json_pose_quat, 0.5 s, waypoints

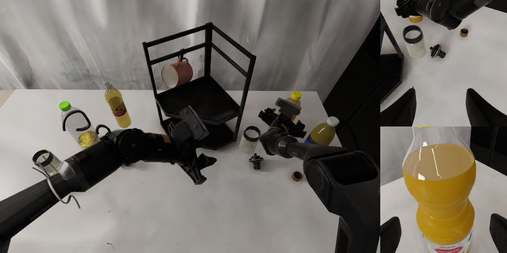R 541 -311 97, 79 -47 -40, -53 -84 -5, 90. L 282 -12 256, 34 -68 -65, -90 -44 -1, 53. Camera 2 1 717, 62 5 -79, 5 -100 -3
{"right": {"position": [0.541, -0.311, 0.097], "rotation": [0.132, 0.799, -0.247, 0.533], "gripper": 0.090}, "left": {"position": [0.282, -0.012, 0.256], "rotation": [0.216, 0.770, -0.482, 0.357], "gripper": 0.053}}

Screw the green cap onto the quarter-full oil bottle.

{"right": {"position": [0.460, -0.239, 0.198], "rotation": [-0.143, 0.809, -0.325, 0.468], "gripper": 0.091}, "left": {"position": [0.300, -0.099, 0.204], "rotation": [0.198, 0.785, -0.468, 0.354]}}
